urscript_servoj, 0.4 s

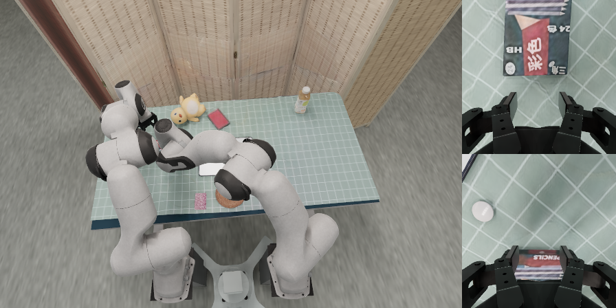R joints 41 45 7 -91 -9 145 146, 510 286 60, 13 12 -98, -66 75 0, 50. L joints 15 44 0 -86 -5 121 112, 654 415 59, -13 -12 -98, -66 75 0, 50. Camera -139 -21 1235, 48 1 -88, -3 -100 -2
servoj([0.7074, 0.7796, 0.1190, -1.5827, -0.1658, 2.5247, 2.5481]) # right
rq_move(106) # right
servoj([0.2679, 0.7748, -0.0054, -1.4951, -0.0854, 2.1077, 1.9494]) # left
rq_move(106) # left

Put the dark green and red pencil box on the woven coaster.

servoj([0.7146, 0.8449, 0.1072, -1.5634, -0.1710, 2.5715, 2.5510]) # right
rq_move(105) # right
servoj([0.2630, 0.8268, -0.0066, -1.4961, -0.0878, 2.1613, 1.9488]) # left
rq_move(105) # left
